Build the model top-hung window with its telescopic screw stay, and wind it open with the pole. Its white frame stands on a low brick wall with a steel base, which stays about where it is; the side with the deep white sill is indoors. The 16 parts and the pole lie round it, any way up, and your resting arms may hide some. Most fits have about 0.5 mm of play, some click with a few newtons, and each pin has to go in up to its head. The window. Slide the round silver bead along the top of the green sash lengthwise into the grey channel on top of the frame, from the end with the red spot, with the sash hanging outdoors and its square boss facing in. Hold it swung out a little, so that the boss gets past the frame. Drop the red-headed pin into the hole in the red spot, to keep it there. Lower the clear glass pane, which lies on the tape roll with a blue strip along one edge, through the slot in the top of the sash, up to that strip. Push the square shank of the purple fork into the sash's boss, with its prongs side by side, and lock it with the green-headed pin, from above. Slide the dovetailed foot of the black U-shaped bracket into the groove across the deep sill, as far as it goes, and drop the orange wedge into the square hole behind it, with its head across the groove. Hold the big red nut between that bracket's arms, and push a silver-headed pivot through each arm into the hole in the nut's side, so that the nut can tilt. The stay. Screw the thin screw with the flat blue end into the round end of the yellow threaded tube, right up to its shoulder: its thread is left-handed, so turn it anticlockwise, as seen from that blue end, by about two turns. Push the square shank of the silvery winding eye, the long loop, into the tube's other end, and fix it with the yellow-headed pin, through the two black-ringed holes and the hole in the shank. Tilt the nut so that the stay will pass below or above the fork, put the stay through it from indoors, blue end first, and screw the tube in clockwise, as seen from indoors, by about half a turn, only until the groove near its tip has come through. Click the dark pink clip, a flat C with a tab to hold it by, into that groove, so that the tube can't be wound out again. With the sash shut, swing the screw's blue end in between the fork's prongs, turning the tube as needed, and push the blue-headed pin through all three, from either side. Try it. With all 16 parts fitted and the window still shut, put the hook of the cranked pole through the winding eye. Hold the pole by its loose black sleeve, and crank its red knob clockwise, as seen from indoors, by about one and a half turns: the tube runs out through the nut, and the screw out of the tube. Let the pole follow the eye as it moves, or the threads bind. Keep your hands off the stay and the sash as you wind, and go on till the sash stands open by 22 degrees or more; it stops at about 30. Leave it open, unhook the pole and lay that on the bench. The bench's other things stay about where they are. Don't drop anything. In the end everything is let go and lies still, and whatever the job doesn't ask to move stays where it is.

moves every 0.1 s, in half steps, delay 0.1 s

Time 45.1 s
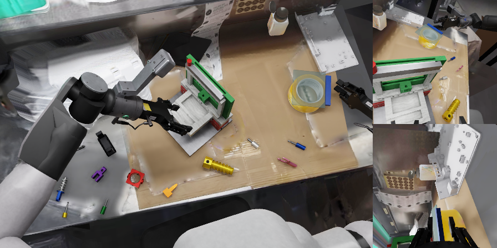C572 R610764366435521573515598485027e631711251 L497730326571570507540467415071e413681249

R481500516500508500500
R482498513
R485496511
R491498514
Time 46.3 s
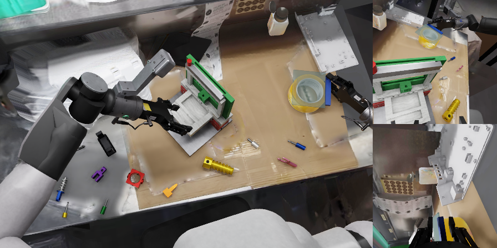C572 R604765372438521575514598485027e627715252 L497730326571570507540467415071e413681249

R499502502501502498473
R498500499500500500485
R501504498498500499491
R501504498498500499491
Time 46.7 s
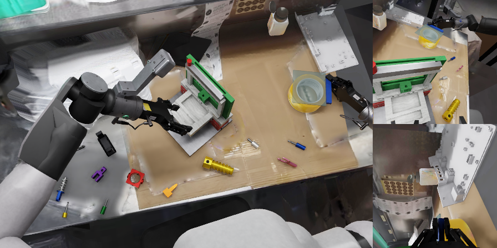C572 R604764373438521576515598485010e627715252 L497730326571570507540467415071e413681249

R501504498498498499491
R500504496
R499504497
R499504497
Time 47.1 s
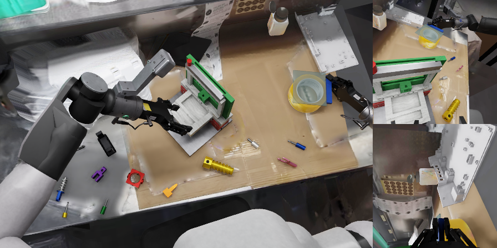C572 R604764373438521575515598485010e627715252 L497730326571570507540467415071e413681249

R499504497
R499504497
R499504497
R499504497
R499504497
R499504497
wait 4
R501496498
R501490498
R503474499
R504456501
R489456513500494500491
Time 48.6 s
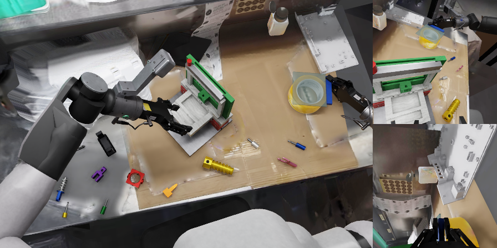C572 R604764372438523575516597483010e628715251 L497730326571570507540467415071e413681249

R473466520497486497492
R446462529490474488492
R430458531484466481492
R411460515482458468492
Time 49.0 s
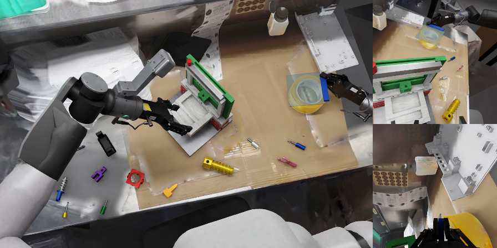C572 R596760373430536562526593476009e631710256 L497730326571570507540467415071e413681249

R400474494482454459492
R389476466490452460492e527436553
R388474451497454463492e522438543
R391470437504456467492
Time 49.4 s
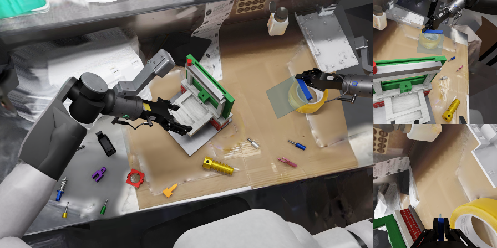C572 R577759367430563533560577478009e635700268 L497730326571570507540467415071e413681249

R389458436510456474492
R391444437517454477492
R393432440523454479492
R399418444531452480492e506458530
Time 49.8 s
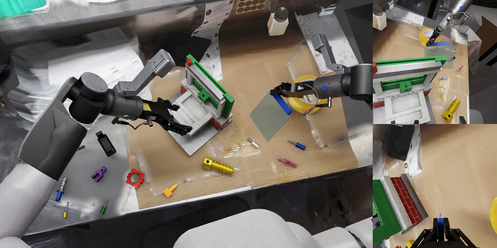C572 R558754353439577516579562505009e637693273 L497730326571570507540467415071e413681249

R405410446536450479492e502458535
R420398458543452478492
R427390468549452478492
R439382487555458478492
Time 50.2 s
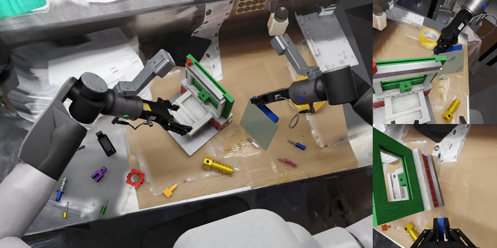C572 R542739343449584517580539545009e637687279 L497730326571570507540467415071e413681249

R444378502557464479492e481486544
R446372522556474483492e470488555
R447368538556480487492
R432374549543488499492
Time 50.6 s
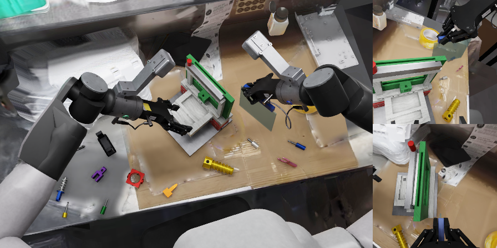C572 R534719345458582539571503570009e632686288 L497730326571570507540467415071e413681249

R421386551532496506492
R406412550517502513492e427482579
R395430545504504519492e424472576
R414454534496506516492
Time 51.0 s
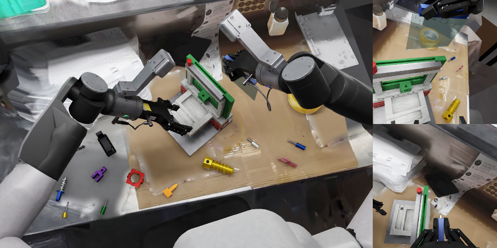C572 R519701356456573553571492570009e619687302 L497730326571570507540467415071e413681249

R428472520492506514492
R450486507492504510492
R465490502495502509492e490468515
R481488499497500507492e506468507
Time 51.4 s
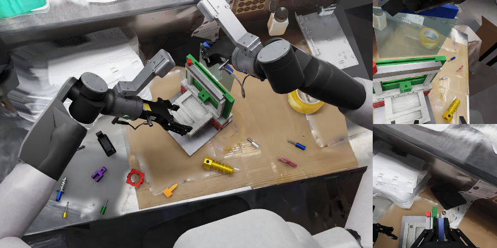C572 R508698360454572552574499567009e609685310 L497730326571570507540467415071e413681249

R497488501
R498490499
R496492499
R494492498
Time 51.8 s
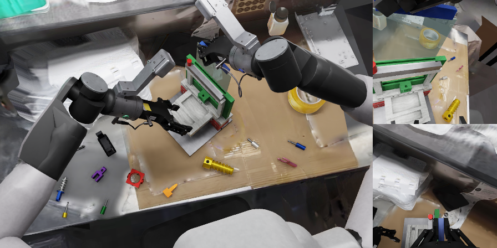C572 R507698360453571552575500567009e610682310 L497730326571570507540467415071e413681249

R495492496
R495492496
R495492496
R495492496
R495492496
R495492496
R497492497
R498494499
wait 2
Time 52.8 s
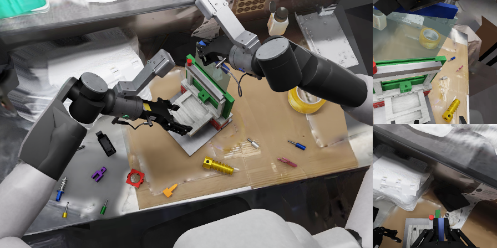C572 R506697360452571552574501567009e610682310 L497730326571570507540467415071e413681249

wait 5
R501498498503500503492
R503498499506500507492
R503508497
R503518497e517484494
R505514493e519476495
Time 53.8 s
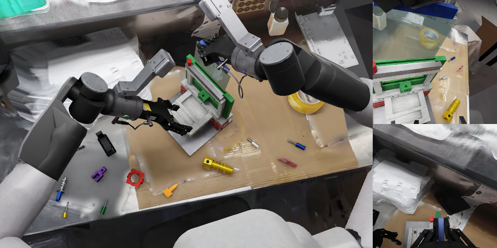C572 R506696360450568554574502567009e611683309 L497730326571570507540467415071e413681249

R512508492
R505506493499500497492
R499508497
R496512500495500496492
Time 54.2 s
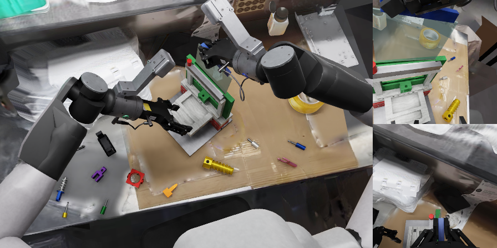C572 R507698359450568554575502567009e614680308 L497730326571570507540467415071e413681249

R497512501495500496492e498482506
R496512500e500478506
R497510501497498497492
R497508501
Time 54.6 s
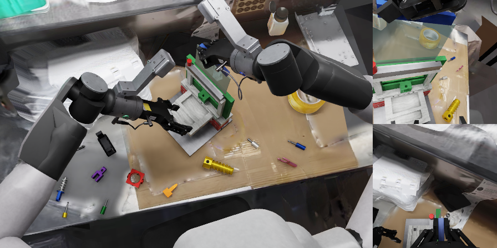C572 R507699360451570552575502566009e613678309 L497730326571570507540467415071e413681249

R497506501497500497492
R498506499
R498504499
Re502486501
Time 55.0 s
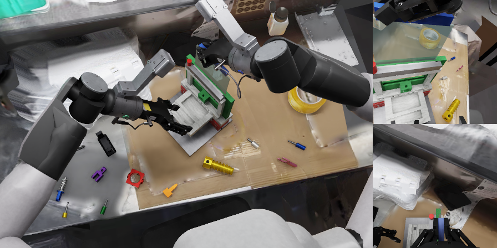C572 R506700360452572551575502566009e613677310 L497730326571570507540467415071e413681249

Re502486501
hold
hold
hold
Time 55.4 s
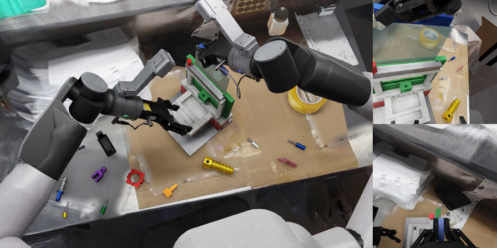C572 R506700360453572551575502567009e613675310 L497730326571570507540467415071e413681249

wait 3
R500510500
R498520499
R499538497
R501548498
R501554496
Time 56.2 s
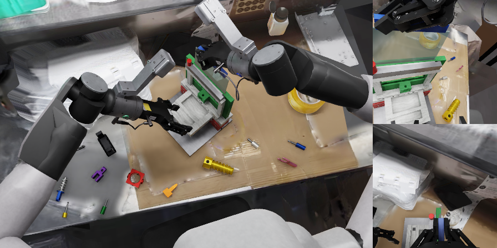C572 R506704360452571551575502567009e613677309 L497730326571570507540467415071e413681249

R501552496
R501536496
R501530498
R498528499
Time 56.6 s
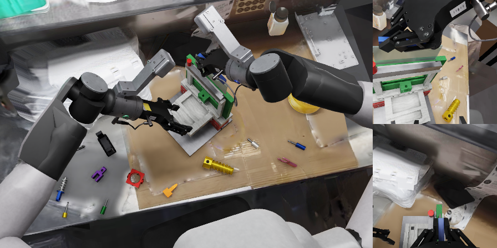C572 R506712360452572551575502567009e614680308 L497730326571570507540467415071e413681249

R501532498
R501522498
R501520498
R501518498
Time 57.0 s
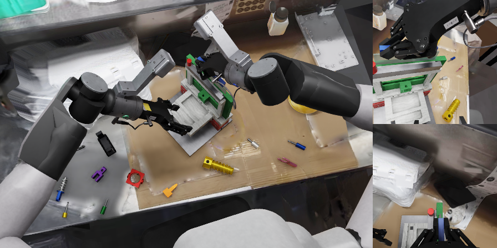C572 R506716360452572551575502567009e615681307 L497730326571570507540467415071e413681249

R501520498
R501518498
R501516498
R500514500
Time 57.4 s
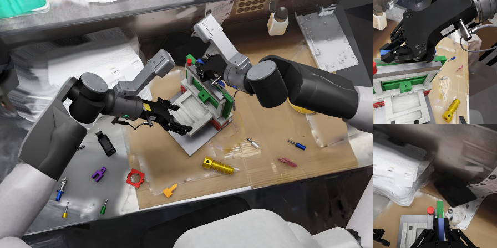C572 R506719360452572551575502567009e615682307 L497730326571570507540467415071e413681249

R500510500
R500508500
R500504500
R500504500
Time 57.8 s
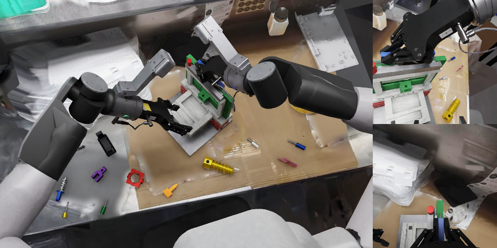C572 R506720360452572551575502567009e615682307 L497730326571570507540467415071e413681248

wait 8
R501500498501500498514 L490512503504500500500
R501500498501500498509 L481522505511498500500
R504494495500500500507 L469544503522496493470
R507488492 L466556500533496487470
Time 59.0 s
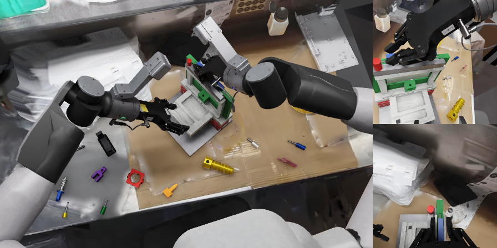C572 R506721360453572551575502567018e615682307 L495733327572568512541473413066e411683245

R516474487 L448552480535488481480
R522462481 L439538464537482476500
R517470489 L412534449529476481500
R507484498 L395538438517474489500
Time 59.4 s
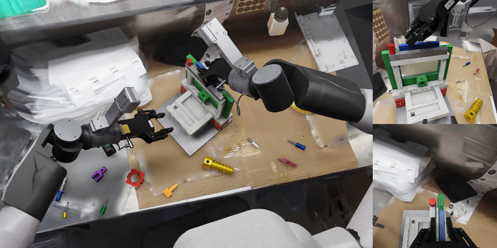C572 R508717356453572550575503567017e617681306 L484740325578551536546491412041e406688226

R502496501 L389536438508474497500
R502496501 L389538438503474503500e492470403
R501496503 L391540437501478509500e496466415
R501496503 L392544435498480510500
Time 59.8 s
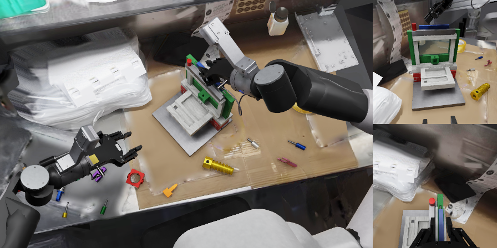C572 R509716356453572551575502567017e618680305 L462746313571547553561497421041e403683205

R501496503 L396550437496482509500
R501496503 L396554437496482509500
R501496503 L404564433498482506500
R502496501 L411570431499484502500
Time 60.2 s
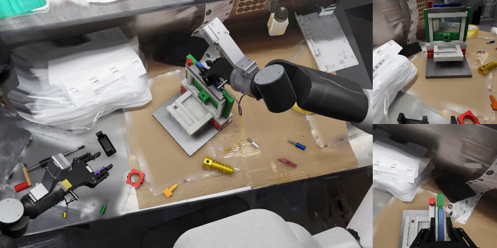C572 R509716356453572551575502567017e618680305 L442755302561551561570502429041e403676194

L435570434498486499500
L452562441496486499500
L474546456497492497500
L482534468497494497500
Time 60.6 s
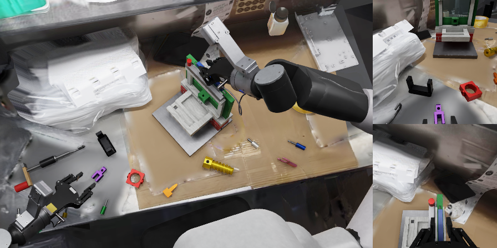C572 R509716356453572551575502566017e618680305 L430766290555550567576501436041e403675191

L493518485
L498508493
hold
hold
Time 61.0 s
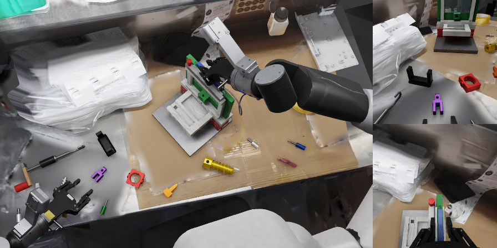C572 R509716356453572551575502566017e618680305 L428769287554550567578500437041e404676191

L505504504
L506506507
L511512515
L516516521
L520516525
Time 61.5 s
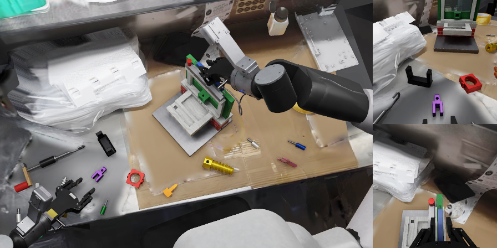C572 R509716356453572551575502566017e618680305 L429771289554550567578499437041e404677192

L517514524
L512510520
L509506516
L508506514
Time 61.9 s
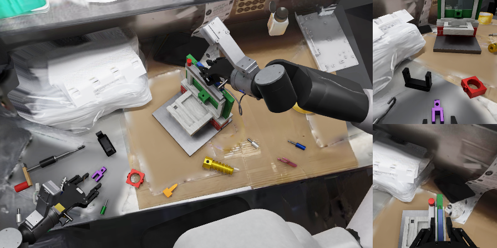C572 R509716356453572551575502566017e618680305 L433774293555550567578499437041e404681195

L508506514
L505504510
L505504510
L505506510
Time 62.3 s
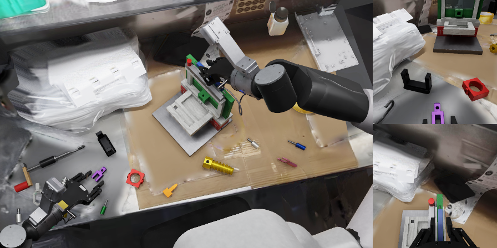C572 R509716356453572551575502566017e618680305 L434775295555550567578499437041e404682196

L505504508
L503502508
L500502504500502500460
L500500504500502500460
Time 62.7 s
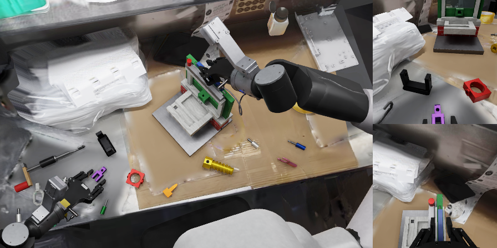C572 R509716356453572551575502566017e618680305 L435776296555550567578499437035e404684197

L499498504502500501473
L499498502502500501479
L501500503500500500478
L502500501500500500478
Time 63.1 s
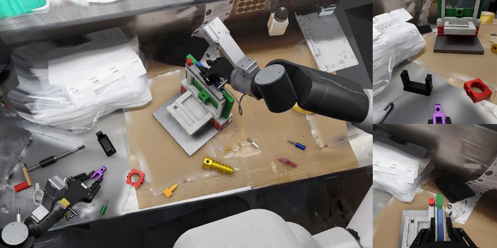C572 R509716356453572551575502566017e618680305 L435776296555550567577500437023e404684197

hold
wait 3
R513496501499500497500 L500496500
R527492502 L500492500
R557488503491504496483 L500484500
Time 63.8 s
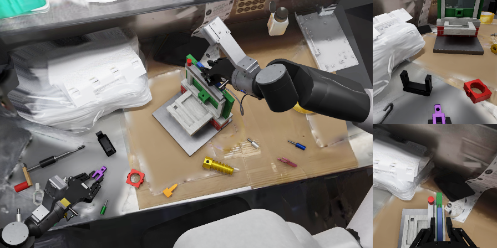C572 R511715356453573550575502567017e619679304 L435776296555550567577500437023e404683197

R582490497485506494483 L499476502
R597514488477508493492 L507458509
R599548471466508493500 L518446515500502500490
R579586462460506493500 L547434533502506501490
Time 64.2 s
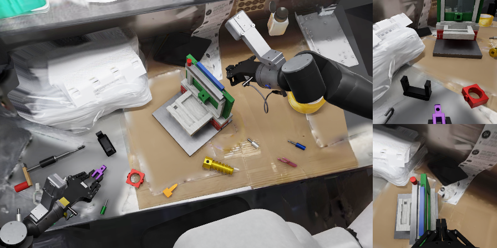C572 R526717353458581540577508564000e628675298 L436770297555551566577499437023e404681195

R560608461459506495500 L568430547502508501490
R537620459460504498500 L590436560502508501490
R527620463463504501500 L597446565502508501490
R512616475464504510500 L609456567503508499490
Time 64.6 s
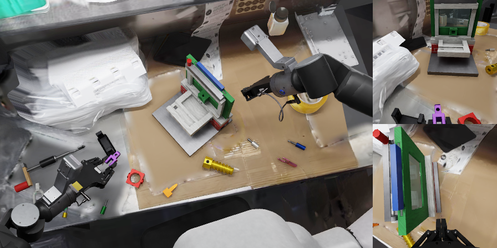C572 R536736345460590519578523558000e632675293 L450759306557552564575499434023e403680197

R505612487461506517500 L608464571503508499490
R493570523466512532500 L610470570503510499490
R484532552473516543500 L608472571503508499490
R462492582481522550500 L607478573503508499490e528570573
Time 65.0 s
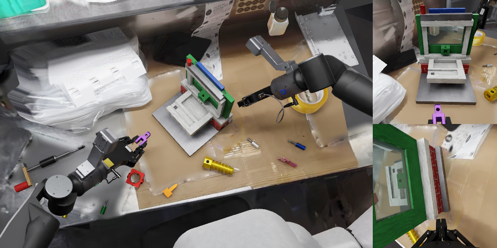C572 R534752346443582500573551546000e630680294 L470754319560552561571500430023e405689208

R442472591484524554500 L609480574503508499490e538572579
R415482570487522546500 L603486572501506496490
R402508548486518537500 L599490570
R413524514487510523500 L578490560500504500490
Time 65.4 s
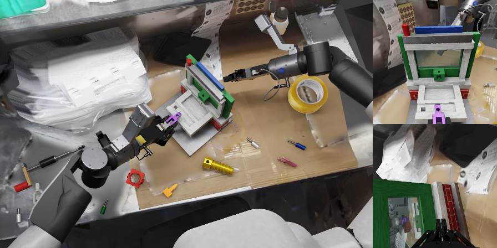C572 R521747362419558503556577529000e623687298 L491751333563551559568500427023e411701223

R435528501489506511500 L564492546
R461522496493502506500e473532504 L535496533
R474518496e481526499 L523498519
R488512498 L507500509
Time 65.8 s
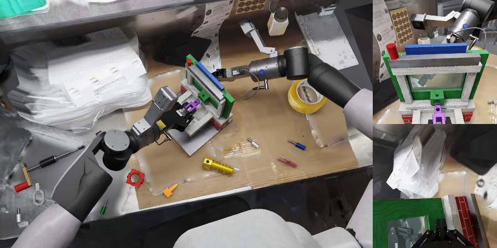C572 R510751363414551503550584522000e616694301 L502750341564551557567499426023e417705234

R495508496
R497506497
R495504496
R494502493
